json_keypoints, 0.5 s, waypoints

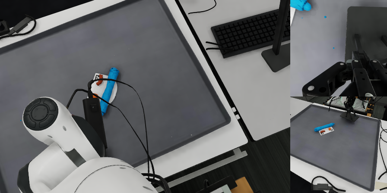R 384 158 112, 2 1 -100, -98 19 -2, 11. Camera 153 27 1006, 31 -12 -94, -37 -93 0
{"arm": {"points": [381.3, 156.6, 232.3, 399.1, 154.9, 112.6, 368.8, 160.8, 112.0]}}

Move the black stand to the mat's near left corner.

{"arm": {"points": [366.3, 304.4, 227.3, 376.9, 305.0, 107.3, 357.0, 304.1, 107.2]}}
